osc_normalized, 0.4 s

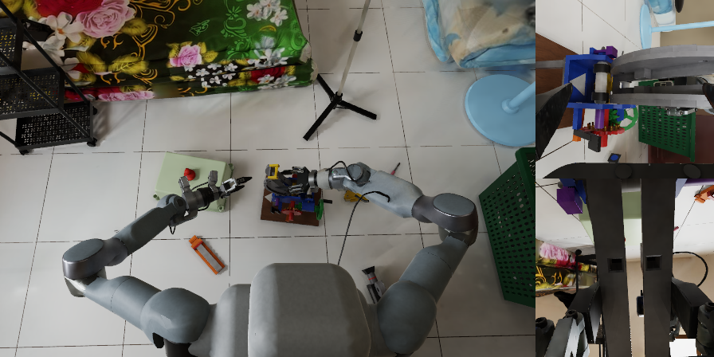R 479 8 252, 10 90 -43, -99 11 0, 52. L 474 121 256, 41 -86 -30, 1 -33 95, 100. Camera 59 51 1515, 32 0 -95, 0 -100 0

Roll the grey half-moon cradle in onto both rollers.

[-0.006, -0.016, -0.038, -0.159, 0.015, -0.004, 0.25, 0.000, 0.000, 0.000, 0.000, 0.000, 0.000, -0.98]
